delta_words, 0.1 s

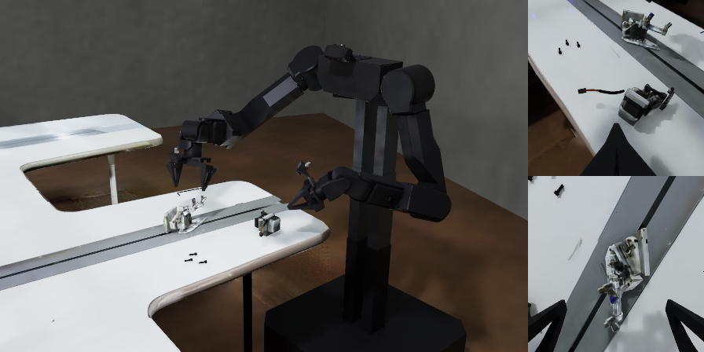R -229 645 1683, -9 96 -26, -90 4 44, 99. L 81 672 1580, -85 52 6, 4 -6 100, 0. Base. Camera 783, 0 34 94, 100 0 0

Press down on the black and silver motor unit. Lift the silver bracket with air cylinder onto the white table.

R left 19 down 5 near 12 tipaway 6 ccw 2 tipright 1 L left 4 up 1 away 20 tipnear 1 cw 5 B500500502
